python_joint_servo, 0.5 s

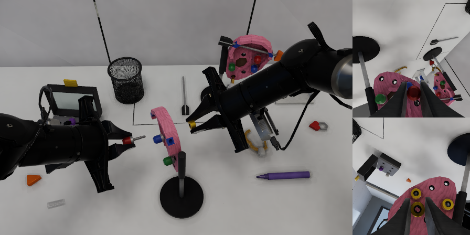R joints 18 111 -75 58 57 44, 351 -34 160, 1 75 -66, -86 -33 -38, 16. L joints -21 84 -41 -69 20 -59, 313 101 158, 48 -55 -69, 88 25 41, 15. Camera 2 0 623, 62 0 -78, -1 -100 -1
right.servo_j([0.310, 1.946, -1.301, 1.010, 0.998, 0.769])
right.gripper.move(0.016)
left.servo_j([-0.361, 1.460, -0.712, -1.201, 0.354, -1.025])
left.gripper.move(0.015)

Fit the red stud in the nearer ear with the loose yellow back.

right.servo_j([0.369, 1.970, -1.361, 0.996, 0.982, 0.881])
right.gripper.move(0.000)
left.servo_j([-0.411, 1.525, -0.801, -1.210, 0.365, -1.122])
left.gripper.move(0.000)
